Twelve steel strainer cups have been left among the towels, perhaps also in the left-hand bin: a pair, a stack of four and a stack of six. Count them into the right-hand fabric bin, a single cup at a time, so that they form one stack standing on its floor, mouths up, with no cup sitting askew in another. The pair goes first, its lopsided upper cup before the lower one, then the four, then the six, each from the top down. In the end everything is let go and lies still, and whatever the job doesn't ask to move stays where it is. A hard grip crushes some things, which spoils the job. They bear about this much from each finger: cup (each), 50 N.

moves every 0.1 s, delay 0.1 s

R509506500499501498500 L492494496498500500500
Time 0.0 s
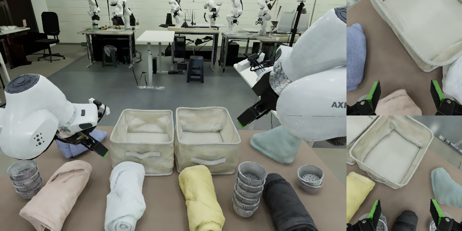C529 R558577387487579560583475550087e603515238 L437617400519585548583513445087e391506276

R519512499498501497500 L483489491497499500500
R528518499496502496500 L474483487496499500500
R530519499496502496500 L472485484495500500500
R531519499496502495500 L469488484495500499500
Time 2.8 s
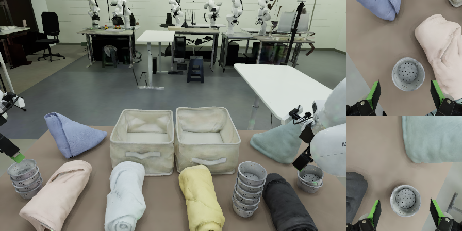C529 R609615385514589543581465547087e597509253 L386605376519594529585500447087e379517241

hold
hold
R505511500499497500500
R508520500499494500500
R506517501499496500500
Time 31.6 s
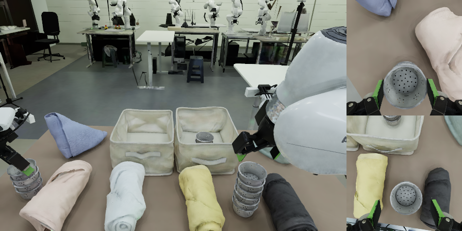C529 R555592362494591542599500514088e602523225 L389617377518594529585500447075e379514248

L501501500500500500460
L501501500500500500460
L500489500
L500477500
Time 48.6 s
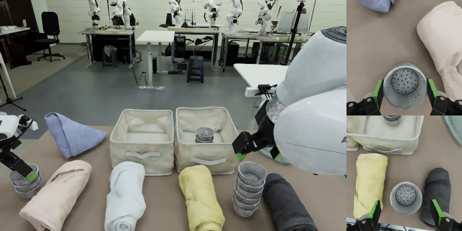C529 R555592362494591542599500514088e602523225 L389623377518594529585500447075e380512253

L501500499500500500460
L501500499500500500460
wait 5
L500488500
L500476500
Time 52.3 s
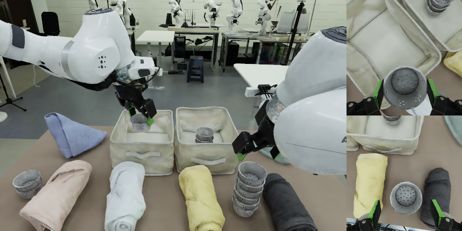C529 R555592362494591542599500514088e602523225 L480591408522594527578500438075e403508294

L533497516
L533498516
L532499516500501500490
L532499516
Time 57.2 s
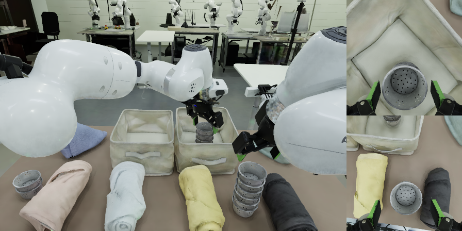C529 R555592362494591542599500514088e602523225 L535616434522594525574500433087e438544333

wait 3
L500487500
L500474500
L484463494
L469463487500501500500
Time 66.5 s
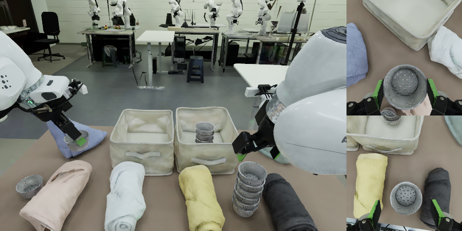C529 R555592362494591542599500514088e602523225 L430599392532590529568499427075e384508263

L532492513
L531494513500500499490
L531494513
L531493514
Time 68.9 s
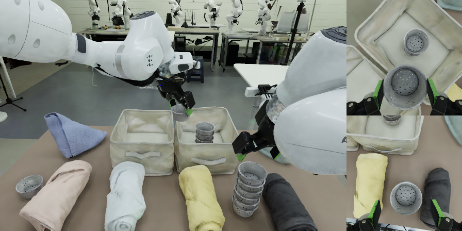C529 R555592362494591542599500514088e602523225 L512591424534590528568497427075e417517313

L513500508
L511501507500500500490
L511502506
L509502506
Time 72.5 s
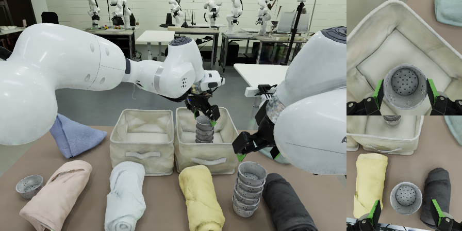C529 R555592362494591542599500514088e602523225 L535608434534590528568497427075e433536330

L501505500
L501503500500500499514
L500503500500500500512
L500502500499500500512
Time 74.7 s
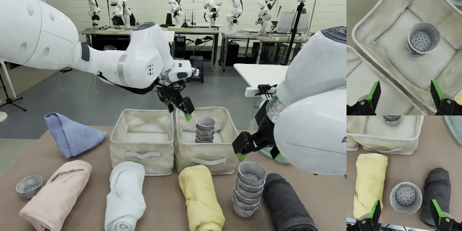C529 R555592362494591542599500514088e602523225 L506597425534590528567497426087e416517314

L467501486500501500500
L467502487
L467502487500501500500
L468502487
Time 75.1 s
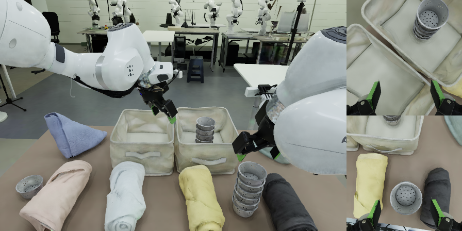C529 R555592362494591542599500514088e602523225 L492597420534590527567498426087e409512305

L467502486500501500500
L467503486
L467503486500501500500
L467503487
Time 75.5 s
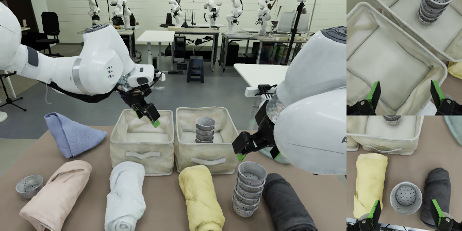C529 R555592362494591542599500514088e602523225 L478598414534590527566498425087e403508297

L468504487500501500500
L468504486
L468504485501501500500
L467504486
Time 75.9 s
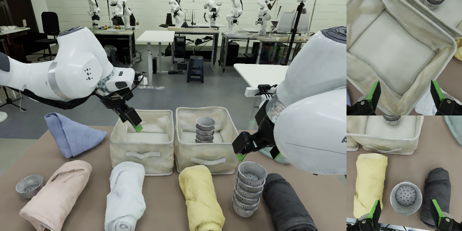C529 R555592362494591542599500514088e602523225 L465600409534590527565498424087e399507289

L467505486500501500500
L468505486
L469505486500501501500
L468505485
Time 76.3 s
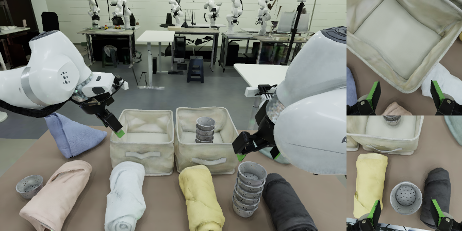C529 R555592362494591542599500514088e602523225 L451602404534590527565499424087e394506281

L468506485
L467506485500502500500
L468506486
L469506486
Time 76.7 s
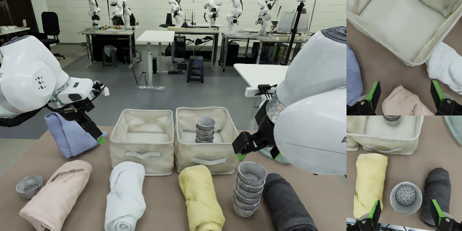C529 R555592362494591542599500514088e602523225 L437604398534590526563499423087e390506273

L469507485
L469507484
L468507485500501501500
L468507486
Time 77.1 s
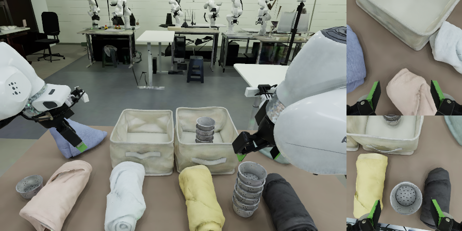C529 R555592362494591542599500514088e602523225 L426607393534590526563499423087e386507267

L468508486
L468509485500501501500
L469510485
L469510486500501500500
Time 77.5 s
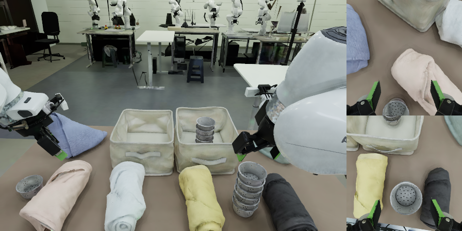C529 R555592362494591542599500514088e602523225 L411611386533591526563500422087e384509260

L469512486
L470513486
L472515486
L475515488
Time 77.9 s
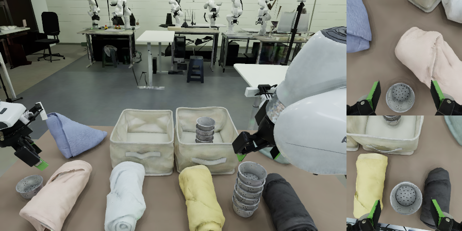C529 R555592362494591542599500514088e602523225 L400616382534591526562499422087e382510256

L483511493
L489510495
L491511496
L490514496
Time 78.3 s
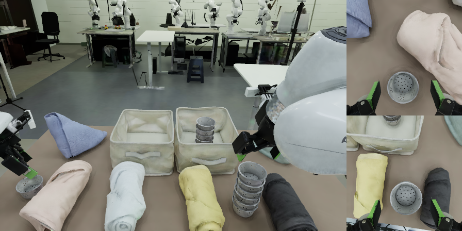C529 R555592362494591542599500514088e602523225 L394620378534590526562499422087e381511256

L492511498
L494507499
L496505499
L497506499
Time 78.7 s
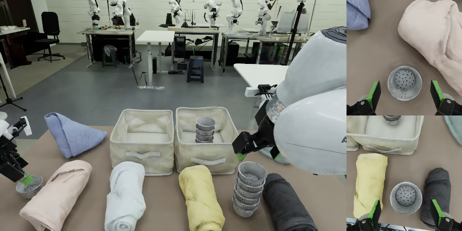C529 R555592362494591542599500514088e602523225 L390624377533591526562499422087e381510257

L499507500
L499508500
L499507500
L499504500
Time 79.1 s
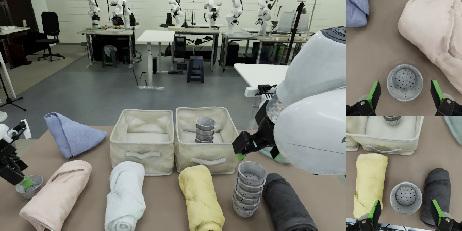C529 R555592362494591542599500514088e602523225 L390627377533591526562499422087e381510259

hold
hold
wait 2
L500506501
L500511502
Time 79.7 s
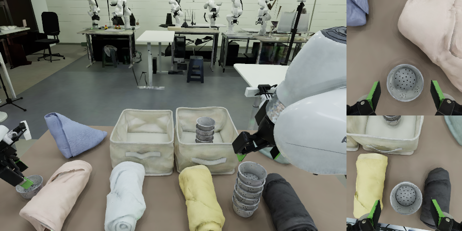C529 R555592362494591542599500514088e602523225 L390628377534591526562499422087e380509260

L501513502
L501508501
L500505500
L499506499
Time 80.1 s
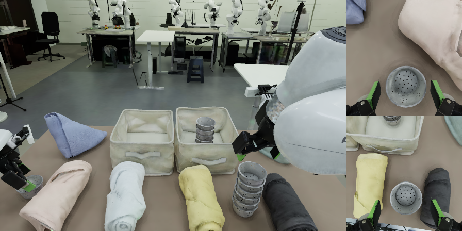C529 R555592362494591542599500514088e602523225 L390632377533591526562499422087e380509264

L500508499
L501508500
L500506500
L500503500501500500460
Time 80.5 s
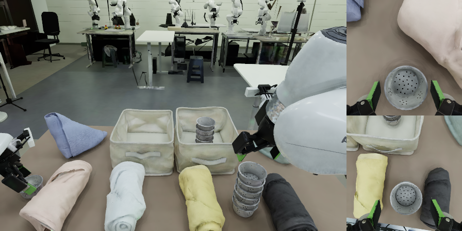C529 R555592362494591542599500514088e602523225 L390635377533591526562499422087e380508266

L500502500501500500460
L501501499500500500460
L501501499500501500460
L500500499500501500460
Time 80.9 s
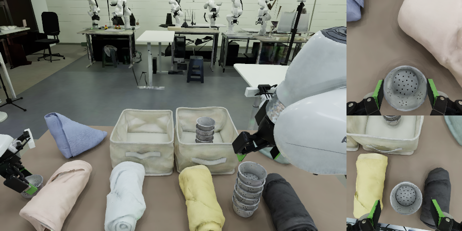C529 R555592362494591542599500514088e602523225 L390635378533590527562500421075e379508267

L500500499500500500460
L500489499
L500477499
L505458501
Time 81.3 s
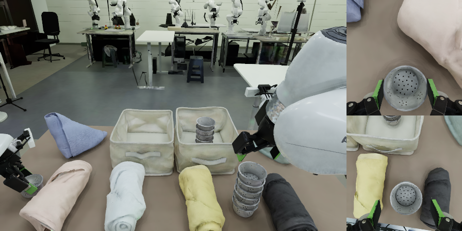C529 R555592362494591542599500514088e602523225 L390631378533590527562500422075e380509263

L509450503
L523451509499499501490
L533457513
L536471515
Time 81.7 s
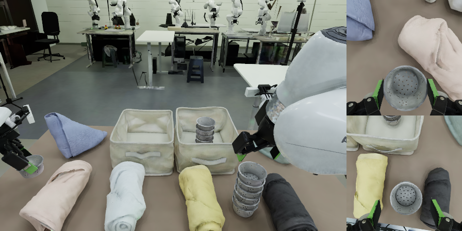C529 R555592362494591542599500514088e602523225 L399612381533591527563500422075e382511253

L530479513
L526485512500499500490
L529485513
L532486513
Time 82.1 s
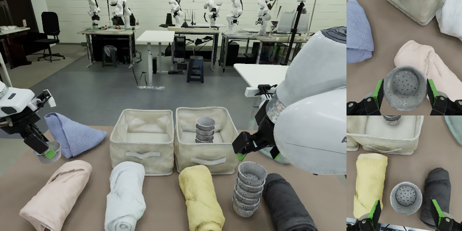C529 R555592362494591542599500514088e602523225 L411604386532591527563501422075e383510256

L531488514500499500490
L531489514
L532489514
L532490514
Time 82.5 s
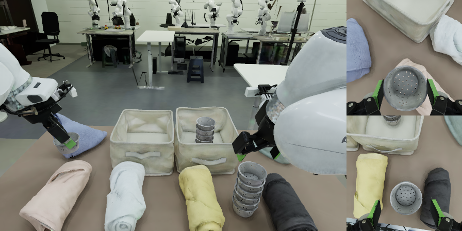C529 R555592362494591542599500514088e602523225 L423600390532591527564500423075e385509260

L532491515500499500490
L532492514
L533493514
L533492514500499499490
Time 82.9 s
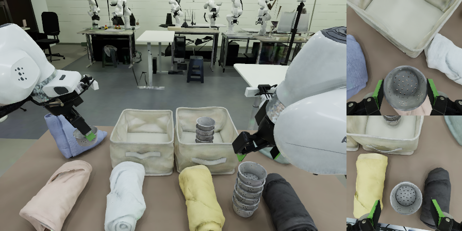C529 R555592362494591542599500514088e602523225 L436597396532591527564500423075e388507268

L532493515
L532493515
L533493515
L533493514500499501490
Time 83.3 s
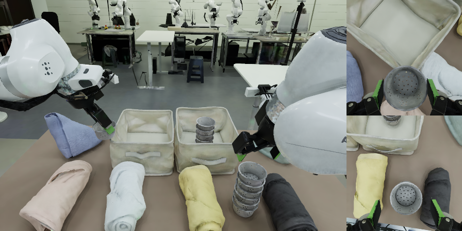C529 R555592362494591542599500514088e602523225 L452594402533590527565499424075e393506277

L532494514
L532494514
L532494515
L532494515500499500490
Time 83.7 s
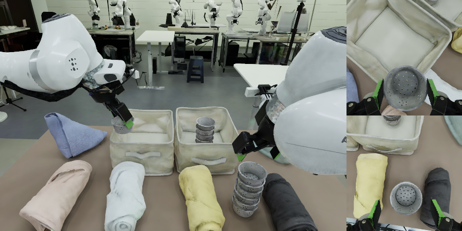C529 R555592362494591542599500514088e602523225 L464592407532591527565500424075e397506284

L533494514
L533495514
L532495514
L532495514500499500490
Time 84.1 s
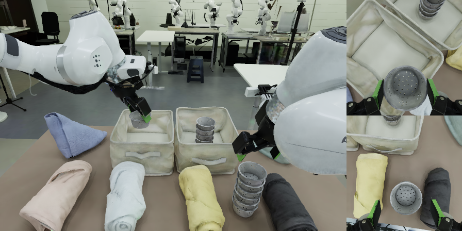C529 R555592362494591542599500514088e602523225 L479590413532591528566500425075e402508294

L533495514
L533496514
L533497514500499501490
L533497514
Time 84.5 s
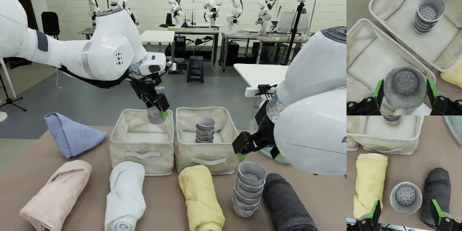C529 R555592362494591542599500514088e602523225 L493589418532591528567500426075e408511303

L533496514
L533497514
L532499515500499500490
L533500513
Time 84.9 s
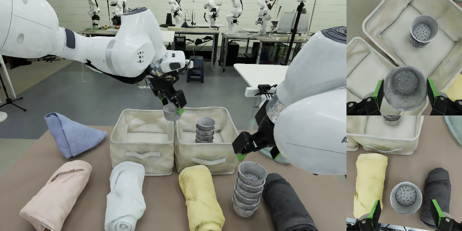C529 R555592362494591542599500514088e602523225 L506589424531591528568500426075e414516312

L530500512
L520499509
L515498507
L513499506
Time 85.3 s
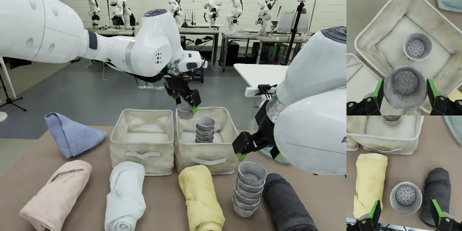C529 R555592362494591542599500514088e602523225 L515590427531591528568500426075e420520318

L515500506
L513501506
L509499505
L505498503
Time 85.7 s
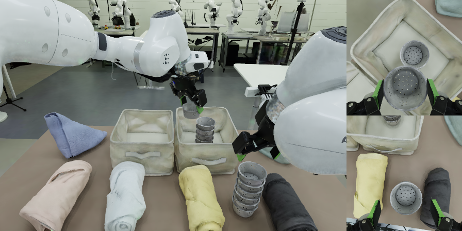C529 R555592362494591542599500514088e602523225 L521590429531591528568500426075e423524322

L505498503
L506499503
L508500504
L508500503
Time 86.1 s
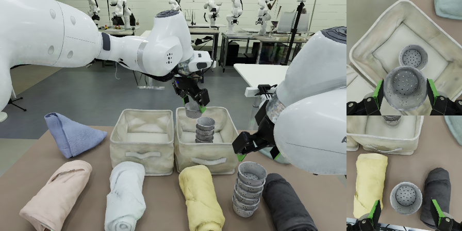C529 R555592362494591542599500514088e602523225 L524591430531591528568500426075e424525323

L504499503
L501498502
L499498501
hold
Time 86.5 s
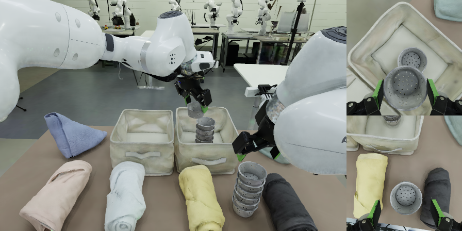C529 R555592362494591542599500514088e602523225 L525591431531591528568500426075e426528325

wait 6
L510501504
L520503507
L528508510
L525511511
L514506508
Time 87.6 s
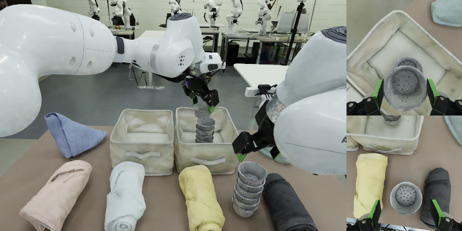C529 R555592362494591542599500514088e602523225 L534594434531591528568500426075e431533328

L506508504
L502512501
L502511501
L502507502
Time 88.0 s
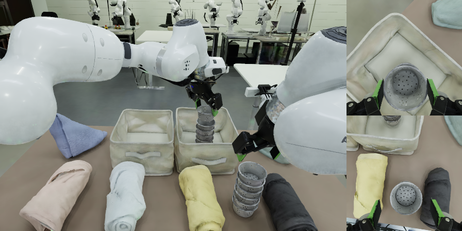C529 R555592362494591542599500514087e602523225 L536598435531591528568500426075e433537330

L500504501
L500507500
L501510500
L501509501
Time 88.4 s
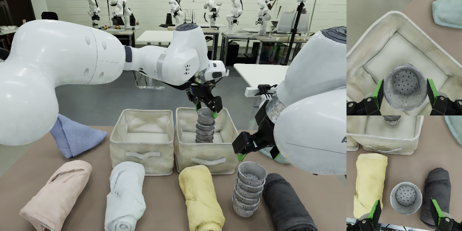C529 R555592362494591542599500514087e602523225 L536600435531591528568500426075e433537330

L500508501
L500507501
L500508501
L500505501
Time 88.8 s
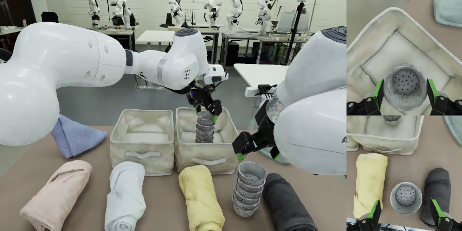C529 R555592362494591542599500514087e602523225 L536603435531591528568500426075e433537331

L501503501500499500514
L500502500500499500512
L500502500500500500512
L500502501500500500506
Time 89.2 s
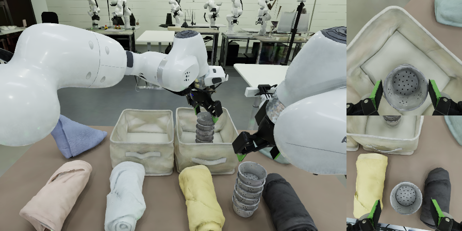C529 R555592362494591542599500514087e602523225 L536604435530591528568500427087e434538331

hold
hold
hold
hold
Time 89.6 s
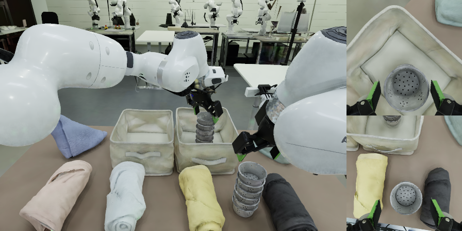C529 R555592362494591542599500514087e602523225 L536604435531591529568500427087e433537330

hold
L500486500
L500473499
L484464491
L468466483
L460479481
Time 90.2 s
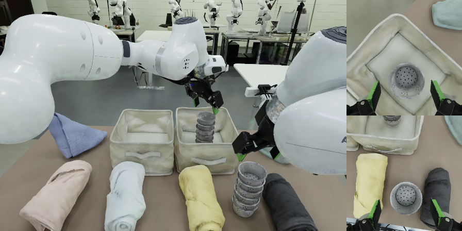C529 R555592362494591542599500514087e602523225 L530591433530591529569500427087e430532327

L464489482
L470499483
L470498484
L467495483
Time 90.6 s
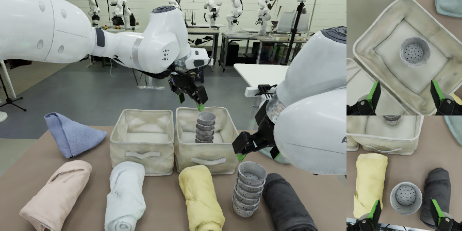C529 R555592362494591542599500514087e602523225 L516587426530591529569500427087e420520317

L467495482
L468497483
L468497483
L481499489
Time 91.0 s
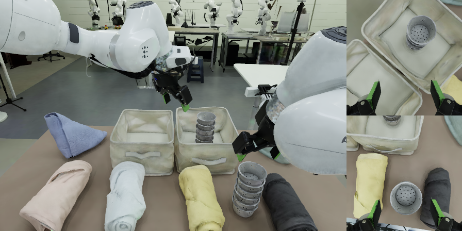C529 R555592362494591542599500514087e602523225 L504585421530591528569500427087e413514309

L483499490
L484499491
L478498490
L486497492
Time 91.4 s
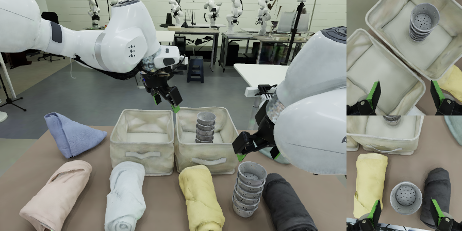C529 R555592362494591542599500514087e602523225 L496584416531591529569500427087e409511303

L491500494
L492501495
L489500494
L490499494
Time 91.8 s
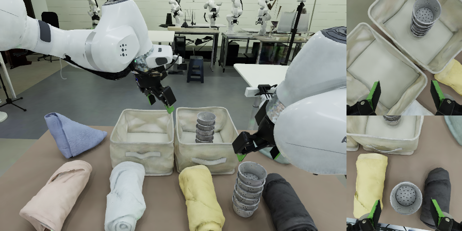C529 R555592362494591542599500514087e602523225 L492583415531591528569500427087e406509299

L493500496
L493500496
L492499496
L492499495
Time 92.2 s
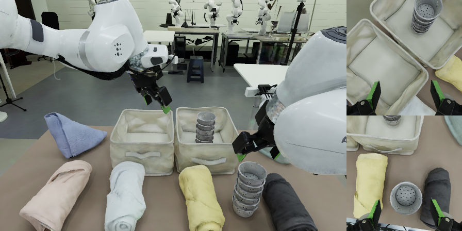C529 R555592362494591542599500514087e602523225 L490583413531591528568500427087e405509297

L496500497
L499502498
hold
hold
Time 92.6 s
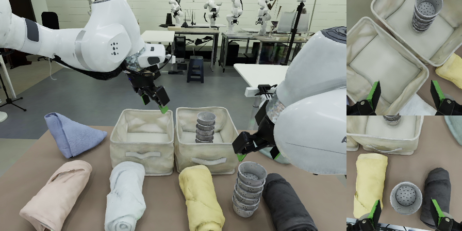C529 R555592362494591542599500514087e602523225 L488583413531591529568500427087e404508296

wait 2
R500511501
R501520501
R500518502
R499513502
R498510500
